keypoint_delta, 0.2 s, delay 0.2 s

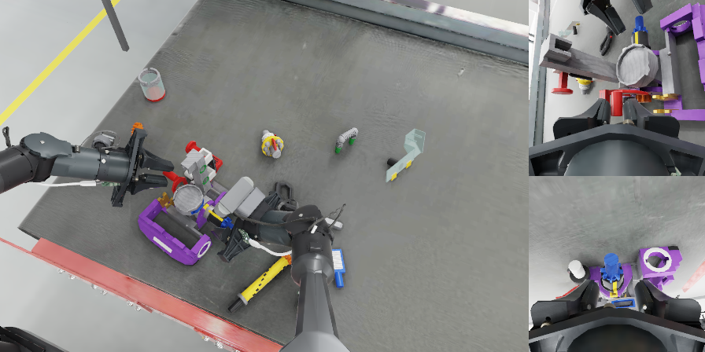R -69 693 289, -64 69 35, -58 -12 -81, 40. L -203 655 378, 77 60 20, -42 72 -56, 14. Camera 760, 0 87 49, 100 0 0

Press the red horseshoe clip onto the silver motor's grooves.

R492522509505503503499501496 L500500500506490508494510492
